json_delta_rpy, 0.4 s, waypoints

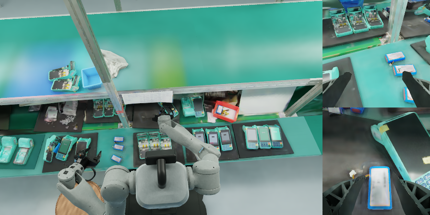R 515 -29 44, 64 5 -77, 7 -100 -1, 48. L 251 412 131, 76 -30 -58, -35 -94 2, 82. Camera -132 -7 1327, 48 -2 -88, -7 -100 -2

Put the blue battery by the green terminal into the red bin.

{"right": {"position": {"x": 0.0, "y": -1.1, "z": -23.2}, "rotation": {"roll": -0.1, "pitch": 0.2, "yaw": 0.0}, "grip": 0.55}}
